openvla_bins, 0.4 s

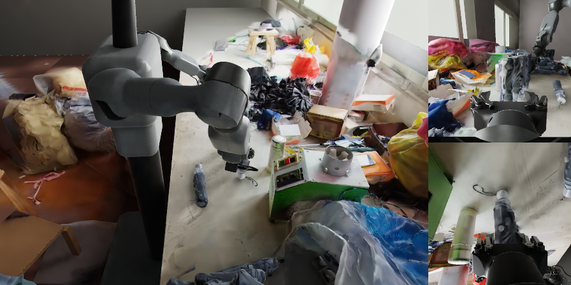R 125 44 1172, 22 9 97, -95 -19 24, 54. L 70 -213 1456, 45 65 -61, -89 27 -37, 83. Camera 864, 1 -81 -59

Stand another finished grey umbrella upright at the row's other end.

129 123 128 130 128 128 36 128 128 128 128 128 128 239
